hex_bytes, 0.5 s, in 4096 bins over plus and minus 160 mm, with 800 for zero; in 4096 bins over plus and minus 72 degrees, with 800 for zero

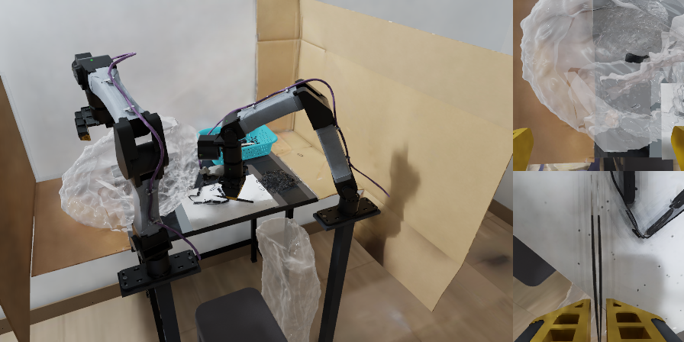R -70 731 988, 0 100 0, 29 0 96, 6. L -416 495 967, -18 88 43, 91 -2 41, 92. Camera 796, 0 54 84, 100 0 0

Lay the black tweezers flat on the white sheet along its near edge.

9946708EE7F77FA490FFF800800800800800800009
